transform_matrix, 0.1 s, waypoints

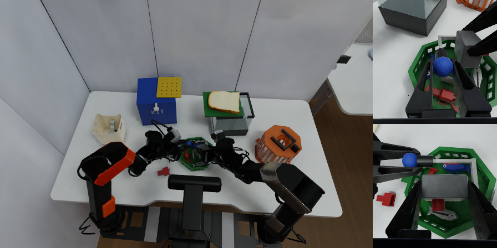R 286 -42 89, 61 58 -54, 44 -82 -38, 54. L 300 19 91, 45 -83 -32, -88 -48 3, 23. Camera -150 5 933, 55 3 -84, 6 -100 0
right matrix: 0.658 0.441 0.610 0.286 0.010 -0.815 0.579 -0.042 0.753 -0.375 -0.541 0.089; gripper: 0.054
left matrix: 0.184 -0.876 0.446 0.300 -0.269 -0.482 -0.834 0.019 0.945 0.033 -0.324 0.091; gripper: 0.023

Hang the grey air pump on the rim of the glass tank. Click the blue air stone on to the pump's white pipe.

right matrix: 0.660 0.444 0.607 0.285 0.011 -0.813 0.582 -0.040 0.751 -0.377 -0.541 0.090; gripper: 0.013
left matrix: 0.180 -0.877 0.445 0.298 -0.267 -0.479 -0.836 0.022 0.947 0.032 -0.320 0.091; gripper: 0.000
